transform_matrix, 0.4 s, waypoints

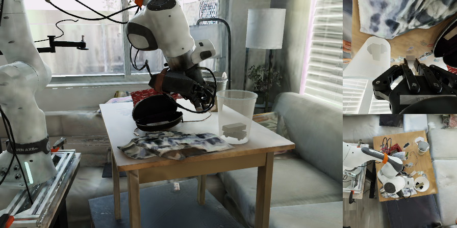R 554 -88 83, 38 37 -85, -71 70 -1, 24. Camera 389 -972 327, 8 95 -29, 100 -8 0
matrix: -0.592 -0.711 0.380 0.554 -0.608 0.703 0.368 -0.088 -0.529 -0.013 -0.849 0.083; gripper: 0.024

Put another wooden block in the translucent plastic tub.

matrix: -0.762 -0.620 0.187 0.564 -0.594 0.784 0.179 -0.115 -0.258 0.025 -0.966 0.208; gripper: 0.000
